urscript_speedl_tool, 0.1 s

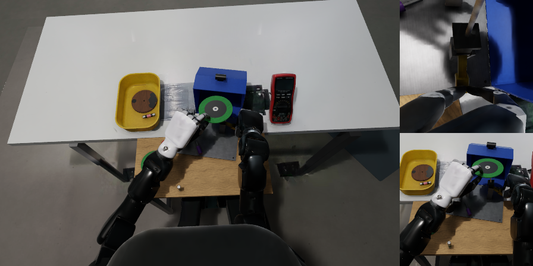R 94 797 380, -29 92 24, 22 -18 96, 0, tips -6 97 165, -6 127 173, -16 96 119, -34 97 119, -51 98 109. L 0 657 338, 74 30 60, 15 -95 29, 3, tips -13 102 167, -14 135 174, 1 103 122, 22 107 121, 38 109 117. Camera 853, -4 91 40, 100 5 0

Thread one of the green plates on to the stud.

speedl(in_tool([0.003, -0.001, 0.001, 0.00, 0.00, 0.00]), a=5) # right
rq_move(255) # right
set_thumb([0.000, 0.000, 0.000]) # right
set_index([0.000, 0.000, 0.000]) # right
set_middle([0.000, 0.000, 0.000]) # right
set_ring([0.000, 0.000, 0.000]) # right
set_little([0.000, 0.000, 0.000]) # right
speedl(in_tool([-0.006, -0.014, 0.030, 0.06, -0.05, -0.03]), a=5) # left
rq_move(255) # left
set_thumb([0.000, 0.000, 0.000]) # left
set_index([0.000, 0.000, 0.000]) # left
set_middle([0.000, 0.000, 0.000]) # left
set_ring([0.000, 0.000, 0.000]) # left
set_little([0.000, 0.000, 0.000]) # left
